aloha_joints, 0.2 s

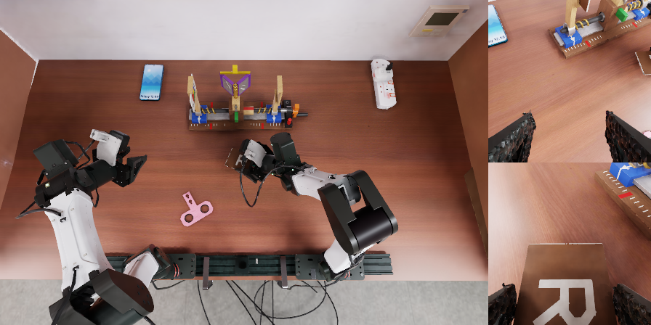R joints 25 106 40 22 -35 -28, 324 9 58, 30 77 -56, 93 -37 -1, 65. L joints 33 71 55 -49 45 50, 288 299 210, 64 -42 -64, -48 -87 9, 51. Camera 38 5 903, 31 0 -95, 0 -100 0
[0.582, 1.238, 0.961, -0.864, 0.786, 0.876, 0.58, 0.439, 1.843, 0.706, 0.380, -0.608, -0.488, 0.74]

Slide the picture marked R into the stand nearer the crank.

[0.582, 1.238, 0.961, -0.864, 0.786, 0.876, 0.59, 0.436, 1.836, 0.710, 0.376, -0.619, -0.494, 0.27]
